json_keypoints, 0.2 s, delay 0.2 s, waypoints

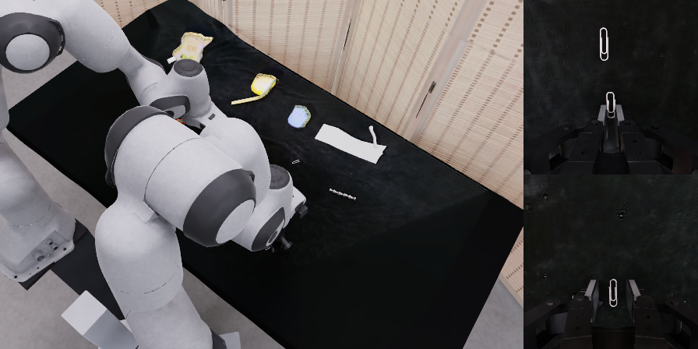R 334 -262 21, -1 0 -100, -17 -99 0, 27. L 457 84 27, -1 -1 -100, -100 0 1, 7. Camera -70 -540 1130, 43 33 -84, 60 -80 0
{"right": {"points": [335.4, -261.2, 141.0, 338.5, -238.4, 20.9, 330.4, -284.6, 21.1]}, "left": {"points": [458.3, 85.9, 147.2, 443.8, 84.4, 27.4, 470.3, 84.4, 27.1]}}

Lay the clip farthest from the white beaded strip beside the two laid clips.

{"right": {"points": [334.2, -262.0, 139.0, 337.4, -239.2, 19.0, 329.6, -285.3, 19.1]}, "left": {"points": [463.9, 86.4, 142.0, 453.4, 86.2, 22.1, 473.7, 86.2, 22.0]}}
